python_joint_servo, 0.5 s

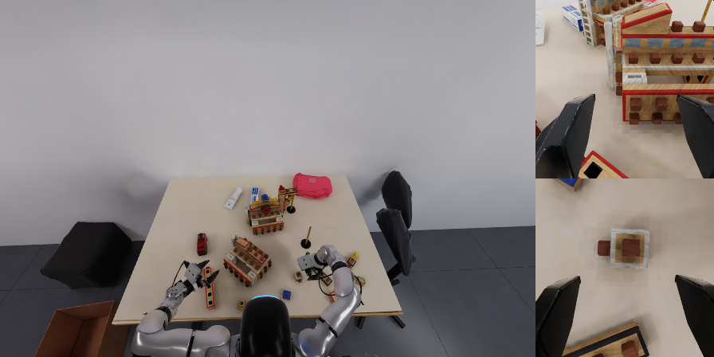R joints -99 -66 118 33 50 -28 70, 294 -172 60, -13 44 -89, 94 34 4, 66. L joints -62 105 -101 -10 -90 -40 -28, 275 222 131, 76 -60 -26, -62 -79 0, 58. Camera -61 -8 1004, 70 1 -72, 2 -100 1
right.servo_j([-1.732, -1.146, 2.061, 0.577, 0.865, -0.497, 1.221])
right.gripper.move(0.066)
left.servo_j([-1.083, 1.828, -1.769, -0.167, -1.569, -0.695, -0.486])
left.gripper.move(0.058)

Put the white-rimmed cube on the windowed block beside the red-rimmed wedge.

right.servo_j([-1.686, -1.123, 2.055, 0.590, 0.924, -0.464, 1.225])
right.gripper.move(0.067)
left.gripper.move(0.059)
